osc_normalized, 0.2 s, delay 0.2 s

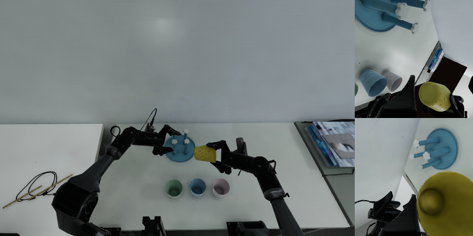R 269 -165 259, 58 60 -55, -53 -23 -81, 79. L 335 -6 258, 24 -79 -56, 44 -42 79, 80. Camera -100 -2 940, 64 -3 -77, -3 -100 1

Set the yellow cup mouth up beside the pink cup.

[-0.072, -0.144, 0.000, -0.214, -0.075, 0.035, -0.19, 0.034, 0.012, -0.004, 0.154, -0.115, -0.115, -0.62]
